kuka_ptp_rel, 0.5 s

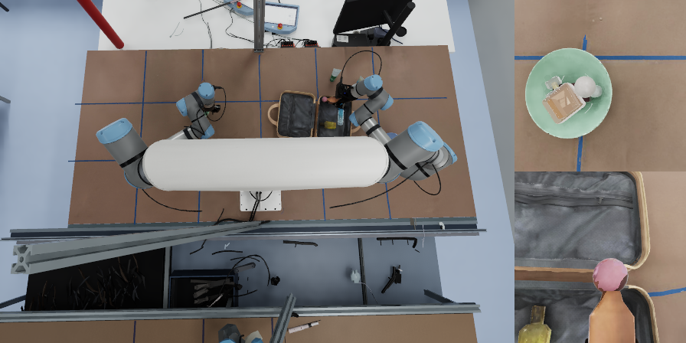R joints 64 -88 101 -53 136 -30, 512 -464 165, 18 31 -93, 98 -15 14, 35. L joints -42 -114 -119 -70 -110 -57, 446 308 192, 6 17 -98, 2 -98 -17, 52. Camera -175 29 1620, 18 0 -98, -3 -100 0

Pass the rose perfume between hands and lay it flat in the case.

R: PTP_REL {A1 0.54, A2 -0.41, A3 -0.07, A4 -0.60, A5 -0.18, A6 -1.14}
R: GRIP(0.0)
L: PTP_REL {A1 0.03, A2 -0.44, A3 0.44, A4 1.73, A5 0.43, A6 1.03}
